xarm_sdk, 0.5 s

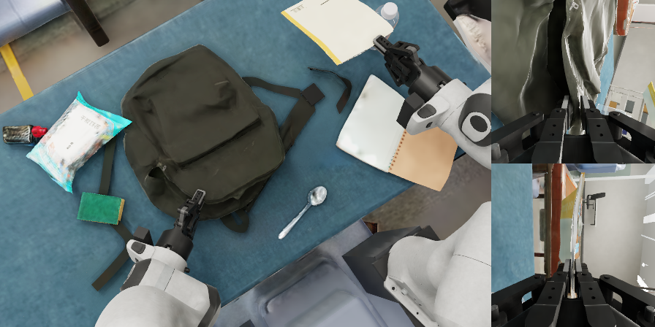R 447 -383 278, 97 9 -21, 21 1 98, 4. L 411 104 92, 51 -75 -42, 36 -26 90, 12. Camera 250 79 1181, 16 -10 -98, -55 -84 0
right.set_servo_cartesian([447.3, -382.8, 277.6, 102.1, -0.3, 95.1])
right.set_gripper_position(40)
left.set_servo_cartesian([411.3, 103.9, 92.3, 115.3, 7.9, 37.8])
left.set_gripper_position(120)

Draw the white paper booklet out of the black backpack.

right.set_servo_cartesian([447.2, -382.9, 277.5, 102.2, -0.2, 95.0])
right.set_gripper_position(1)
left.set_servo_cartesian([420.4, 99.4, 92.0, 114.3, 7.7, 37.4])
left.set_gripper_position(0)
